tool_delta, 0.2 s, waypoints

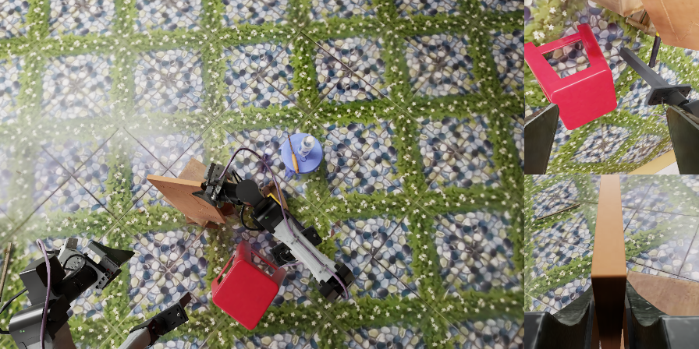R -194 769 83, -98 8 19, 21 28 94, 15. L -420 808 -129, 19 88 44, 62 -45 64, 87. Camera 1483, 0 99 17, 100 0 0

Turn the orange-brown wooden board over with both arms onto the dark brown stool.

R529488503493509471485 L505540499490493489500
